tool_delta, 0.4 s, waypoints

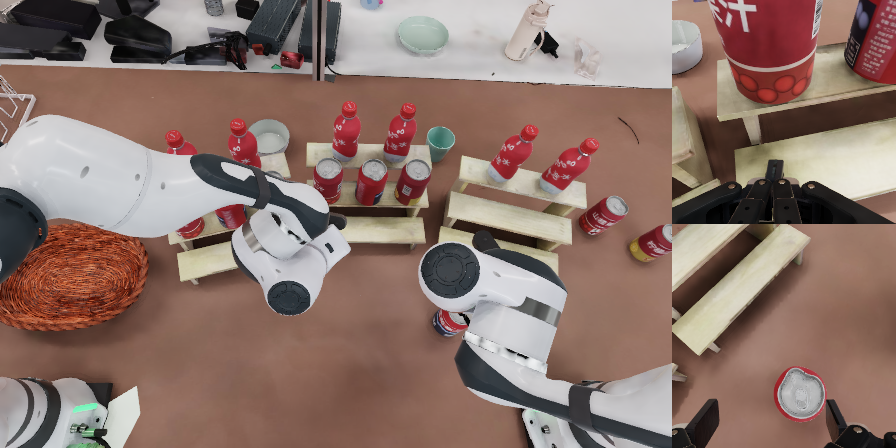R 287 764 222, 39 90 18, 45 -1 -90, 88. L 9 865 413, 15 70 70, 98 0 -20, 0. Camera 938, 5 90 44, 100 -5 0

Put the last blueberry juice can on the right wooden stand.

R486528539496502511501 L500499498500500500500
